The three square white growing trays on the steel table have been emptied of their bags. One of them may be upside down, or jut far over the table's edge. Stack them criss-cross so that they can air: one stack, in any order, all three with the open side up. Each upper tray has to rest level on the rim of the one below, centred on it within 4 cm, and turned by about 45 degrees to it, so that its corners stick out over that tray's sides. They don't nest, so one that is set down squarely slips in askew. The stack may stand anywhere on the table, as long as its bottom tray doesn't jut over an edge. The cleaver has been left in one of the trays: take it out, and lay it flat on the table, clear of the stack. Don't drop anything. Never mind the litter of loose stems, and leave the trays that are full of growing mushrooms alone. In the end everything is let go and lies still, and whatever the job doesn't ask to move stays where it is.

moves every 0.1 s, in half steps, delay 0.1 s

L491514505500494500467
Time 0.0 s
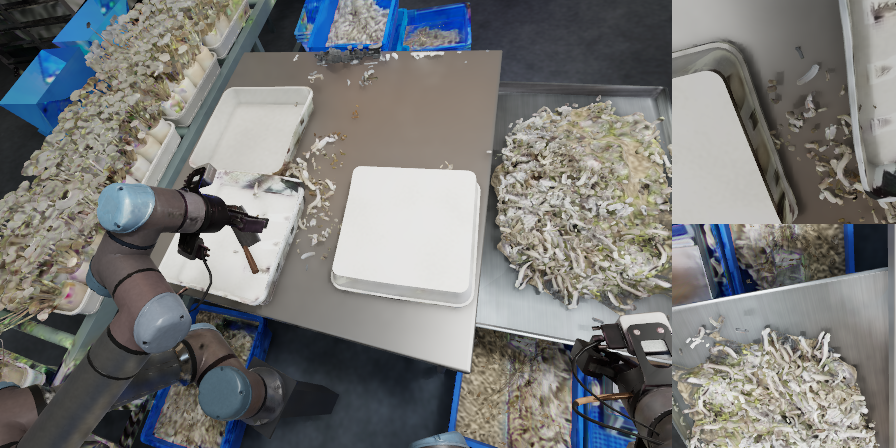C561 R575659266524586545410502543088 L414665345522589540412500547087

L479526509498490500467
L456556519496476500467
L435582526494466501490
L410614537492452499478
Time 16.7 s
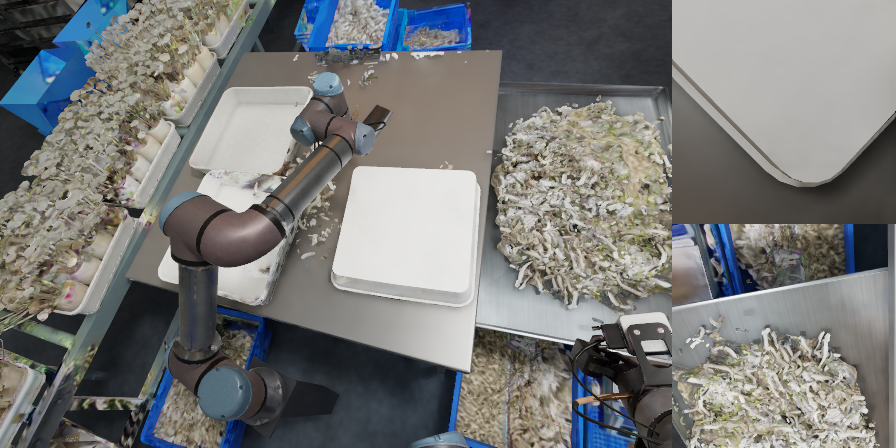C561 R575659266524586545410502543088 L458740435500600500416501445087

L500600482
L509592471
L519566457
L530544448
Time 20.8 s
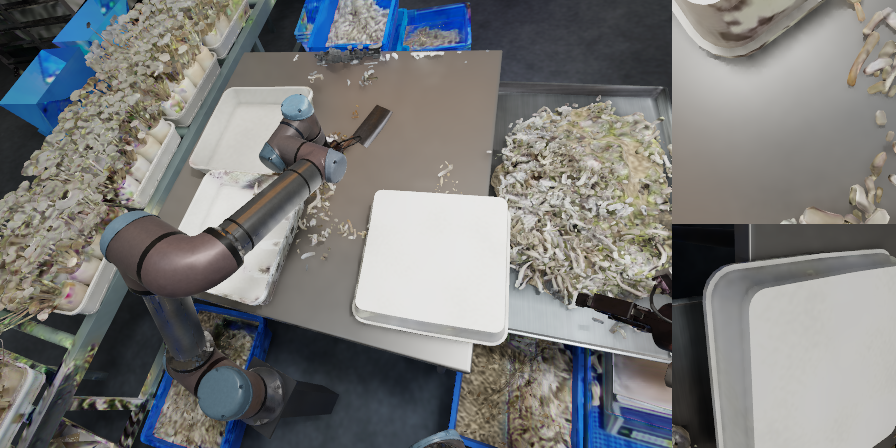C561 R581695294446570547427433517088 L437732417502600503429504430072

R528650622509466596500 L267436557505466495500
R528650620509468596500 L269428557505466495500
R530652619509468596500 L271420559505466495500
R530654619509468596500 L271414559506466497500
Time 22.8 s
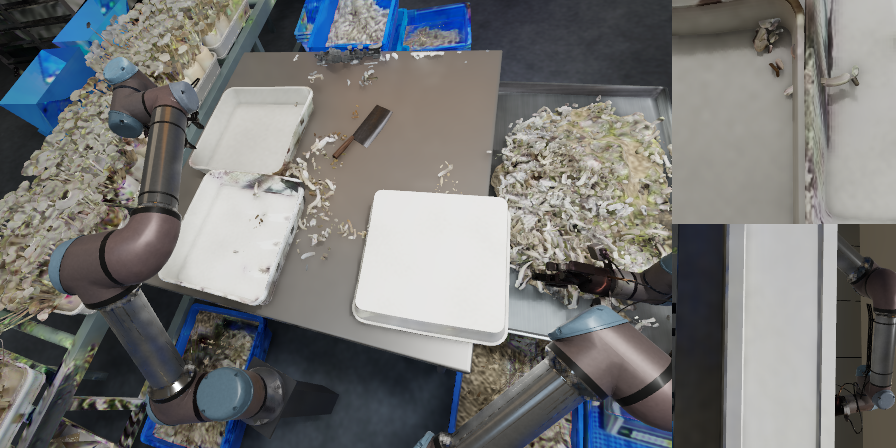C561 R581757332404484521516401497088 L337696443504599513473514405072

hold
hold
hold
hold
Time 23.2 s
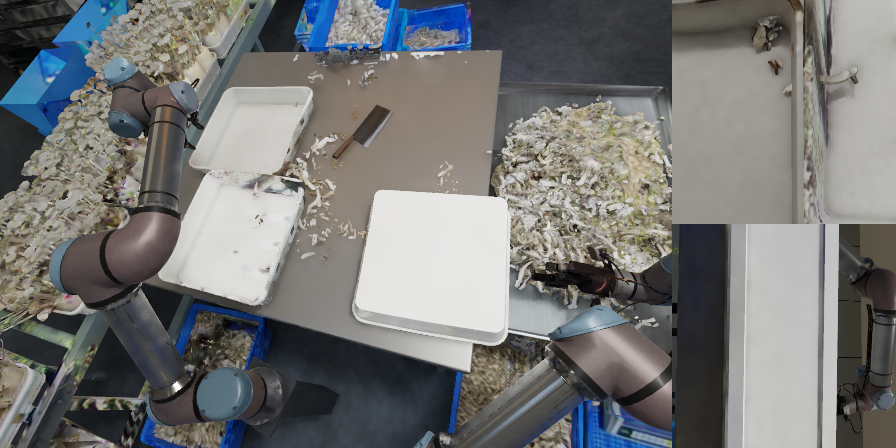C561 R581758332404484521516401497088 L336696443504599513473513405072

hold
R482498504500500504500
R465498508501500510500
R441498513504500516500
R421500517505500522500
R417498518504500520500
R419496517502500518500
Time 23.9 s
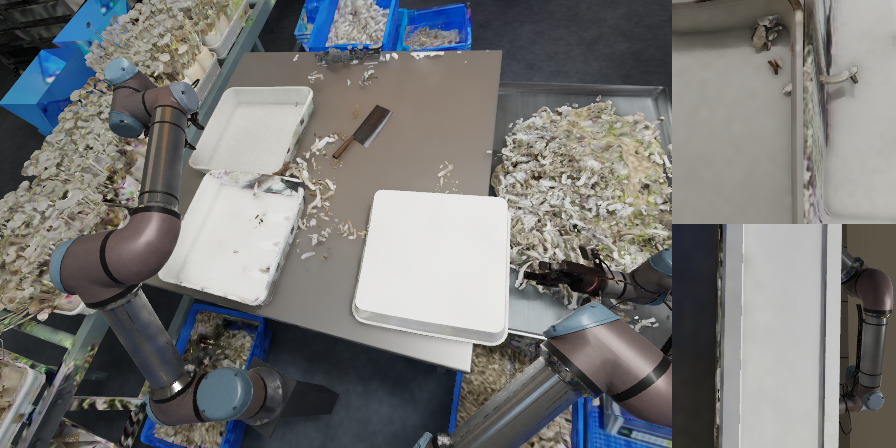C561 R575757333405478520521402495088 L336696443503599513473513405072

R427492515501500512500
R433490514501500508500
R437486513
R441480513
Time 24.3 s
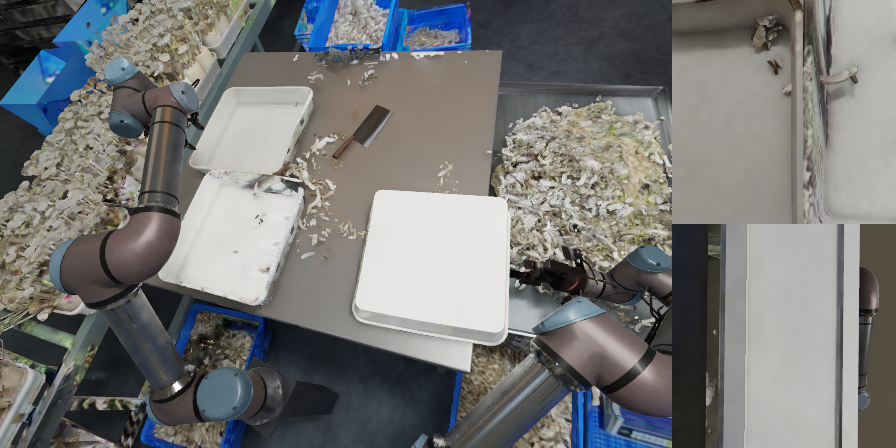C561 R566757335406473520527404495088 L336696443503599513473513405072

R457470511
R469462508
R480452504
R488444503
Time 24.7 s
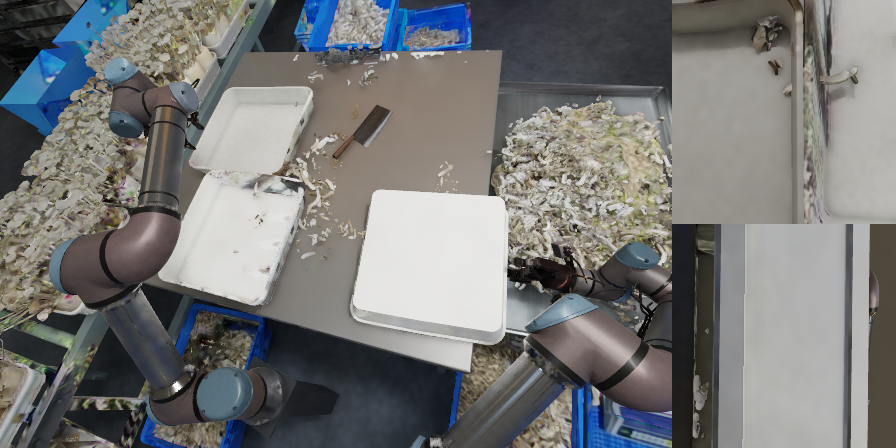C561 R561754337406472520527404494088 L336696443503599513473513405072

R492418501
R492392501
R490366501
R486348504
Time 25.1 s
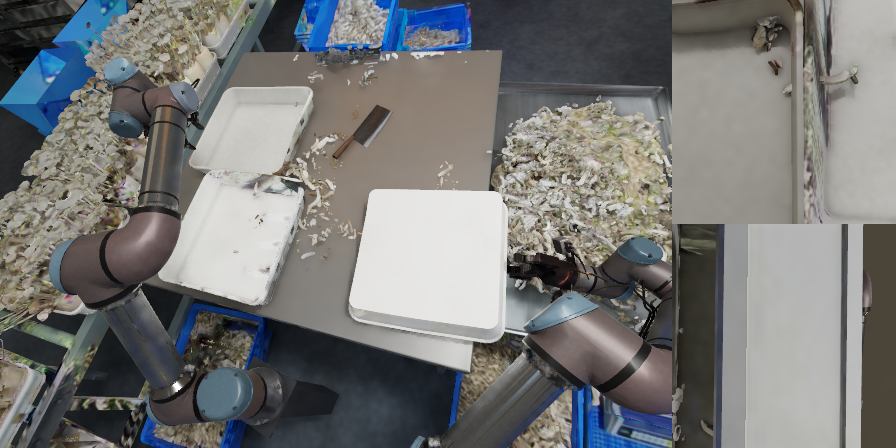C561 R559746337406472520527404494088 L336696443504599513473513405072

R482336504
R478330505
R472328505
R466326506
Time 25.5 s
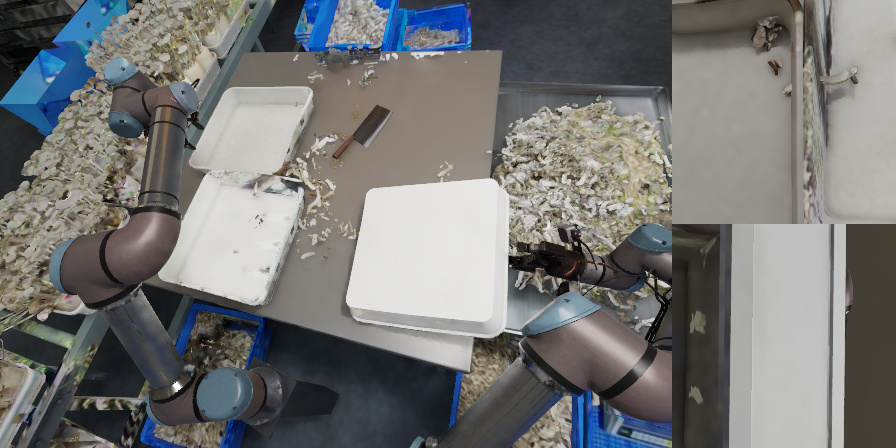C561 R558728337406472520527404494088 L336696443504599513473513405072

R462328506
R459328507
R453330510
R447332510
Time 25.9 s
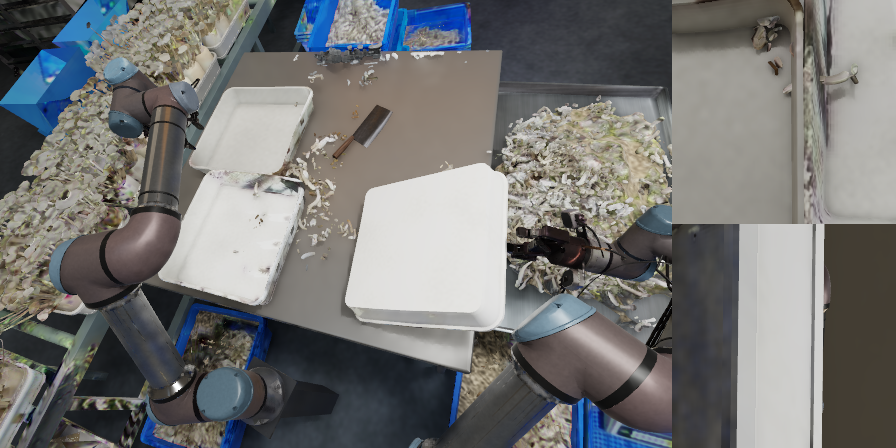C561 R554707338406472520528404494088 L336696443504599513473513405072

R441338511
R437344511
R431356512
R427364515
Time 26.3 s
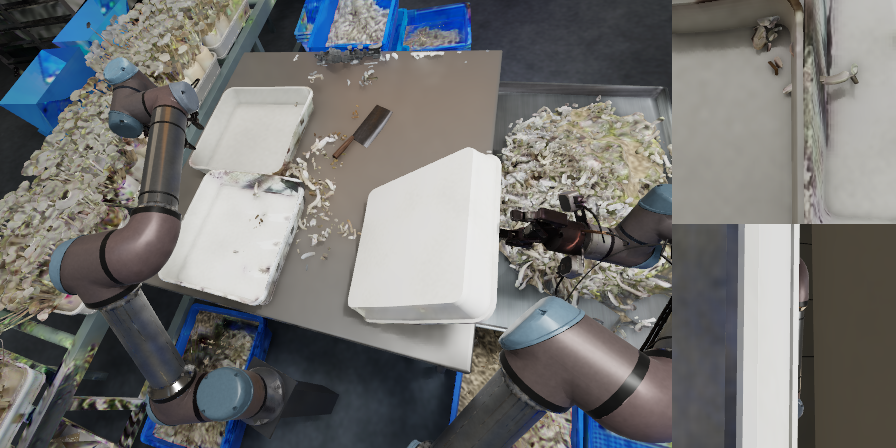C561 R547689340406472520528404494088 L336696443504599513473513405072

R433384512
R441402511
R457430507
R472454505
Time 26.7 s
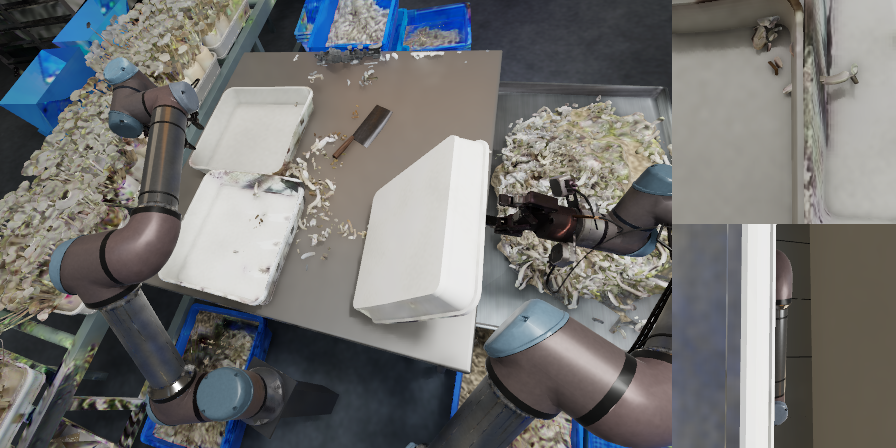C561 R539675341406472520528404494088 L336696443504599513473513405072

R484472502
R492484501
R496490500
R496492498
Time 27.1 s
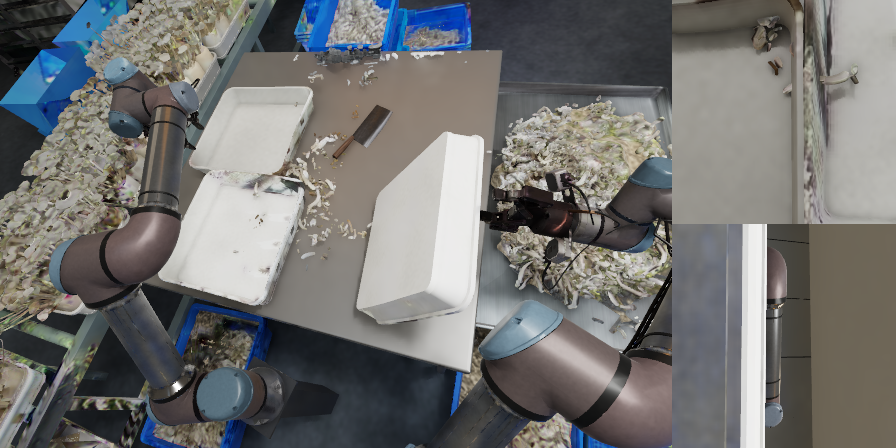C561 R537671342406472520528404494088 L336696443504599513473513405072

R498494498
R498496498
hold
hold
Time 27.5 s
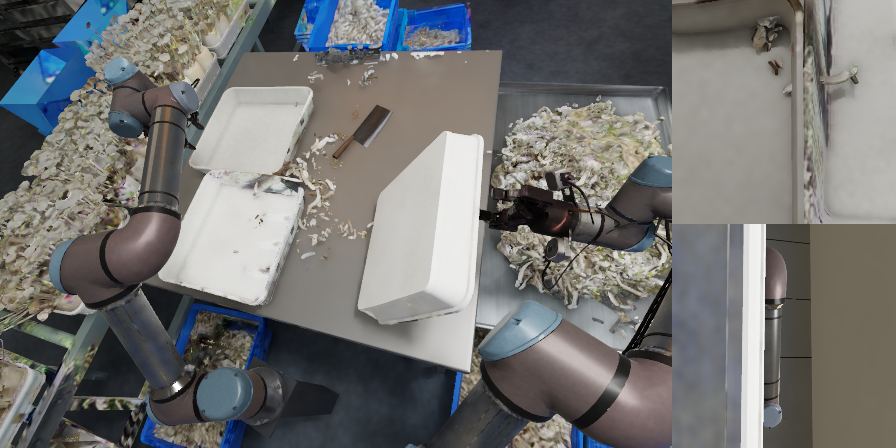C561 R537670342406472520527404494088 L336696443504599513473513405072

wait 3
R492498503
R482494504500500504500
R471490507501500508500
R463488508501500512500
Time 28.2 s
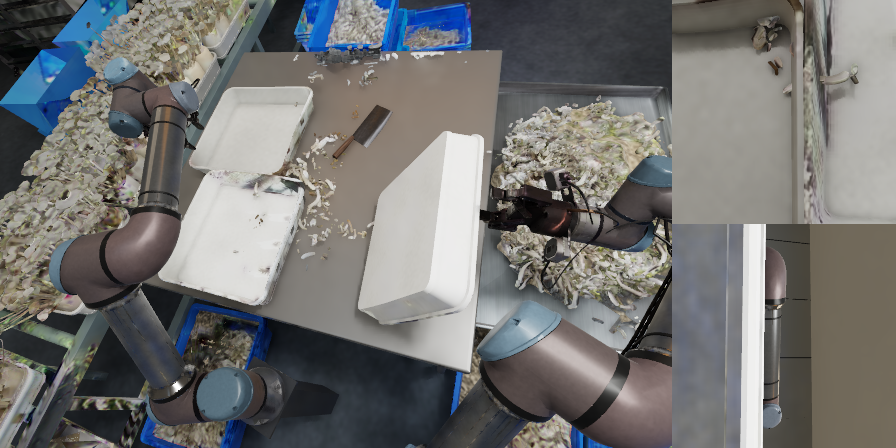C561 R536670342406472520528404494088 L336696443504599513473513405072

R459492511502500514500
R459498511502500514500
R461506511502500514500
R461512511502500514500
